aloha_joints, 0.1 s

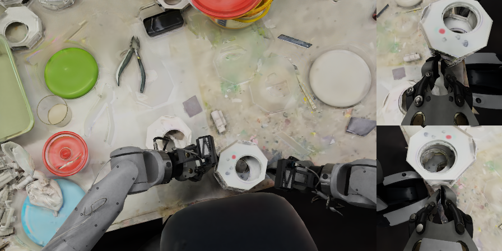R joints -51 -6 5 -115 -54 -17 -10, 247 -182 92, 27 78 -57, 94 -33 0, 0. L joints 69 -63 -43 -99 67 -43 -29, 295 -46 93, 3 -81 -58, -100 -4 0, 0. Camera 190 33 1286, 17 -3 -99, -15 -99 0
[1.204, -1.103, -0.752, -1.720, 1.178, -0.747, -0.500, 0.00, -0.892, -0.107, 0.082, -2.006, -0.949, -0.290, -0.181, 0.00]

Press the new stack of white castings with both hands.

[1.191, -1.060, -0.781, -1.748, 1.108, -0.781, -0.522, 0.34, -0.901, -0.057, 0.076, -1.997, -0.970, -0.309, -0.243, 0.34]
